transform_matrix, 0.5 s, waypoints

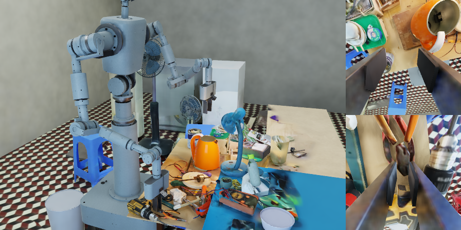R 376 -438 39, 0 0 -100, -27 -96 0, 18. L 449 218 342, 0 1 -100, -21 -98 -1, 48. Camera 913 -1675 1017, -32 88 -34, 94 34 0
right matrix: 0.963 -0.268 -0.004 0.376 -0.268 -0.963 0.001 -0.438 -0.004 0.000 -1.000 0.039; gripper: 0.018
left matrix: 0.978 -0.208 -0.001 0.449 -0.208 -0.978 0.010 0.218 -0.003 -0.010 -1.000 0.342; gripper: 0.048

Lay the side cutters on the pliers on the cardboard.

right matrix: 0.965 -0.264 -0.004 0.376 -0.264 -0.965 0.001 -0.439 -0.004 0.001 -1.000 0.034; gripper: 0.000
left matrix: 0.977 -0.214 0.004 0.447 -0.214 -0.977 0.008 0.213 0.002 -0.009 -1.000 0.341
